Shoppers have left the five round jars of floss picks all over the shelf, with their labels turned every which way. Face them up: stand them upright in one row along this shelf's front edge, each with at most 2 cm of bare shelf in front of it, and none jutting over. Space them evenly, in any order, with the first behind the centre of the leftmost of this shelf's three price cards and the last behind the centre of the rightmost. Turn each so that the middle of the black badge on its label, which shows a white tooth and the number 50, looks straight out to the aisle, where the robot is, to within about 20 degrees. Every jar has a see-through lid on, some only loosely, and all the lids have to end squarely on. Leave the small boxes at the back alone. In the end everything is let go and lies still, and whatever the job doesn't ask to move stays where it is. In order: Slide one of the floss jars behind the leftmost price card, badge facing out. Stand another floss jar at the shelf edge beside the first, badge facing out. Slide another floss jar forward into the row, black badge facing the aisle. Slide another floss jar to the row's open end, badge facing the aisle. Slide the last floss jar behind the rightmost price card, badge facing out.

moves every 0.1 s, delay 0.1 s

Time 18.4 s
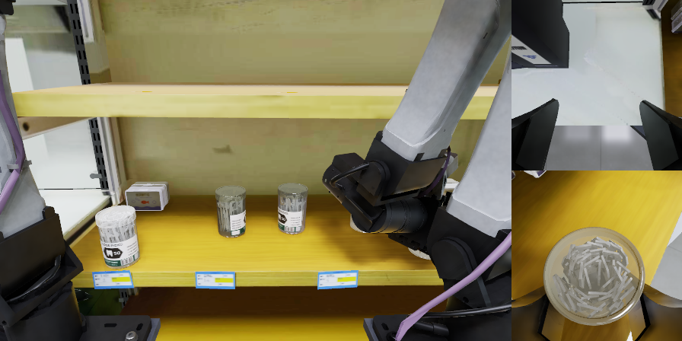C518 R580566366584527547549500413057 L376517366501558582600499499087

R458491511500474501490
R445494512500466501490
R437497513500463502490
R434497515501464503490
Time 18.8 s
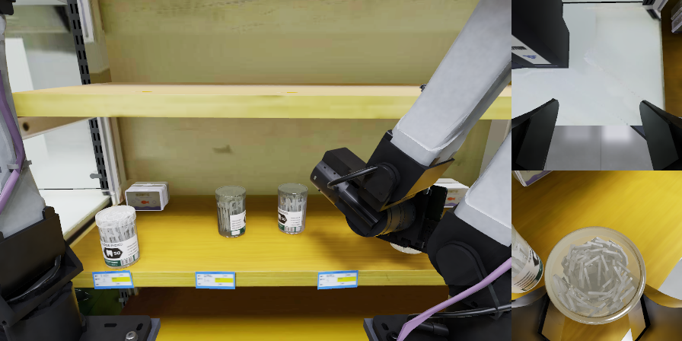C518 R569563368569526567570500428057 L376517366501558582600499499087

R429496516501464504490
R425496515501464505490
R422496512502464505490
R420495508502464505490
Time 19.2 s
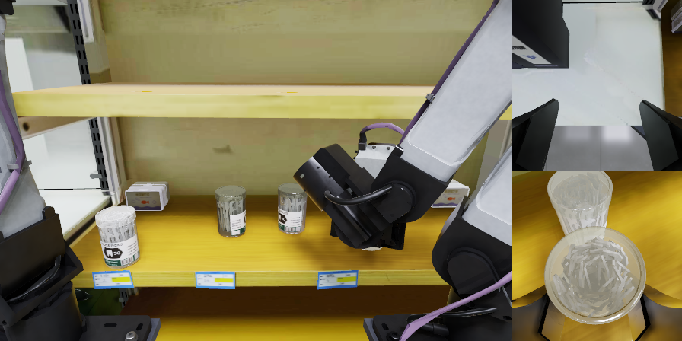C518 R552563371541526587590500457057 L376517366501558582600499499087

R418493505502463506490
R415489503503462507490
R415488500503459507490
R413487497503456507490
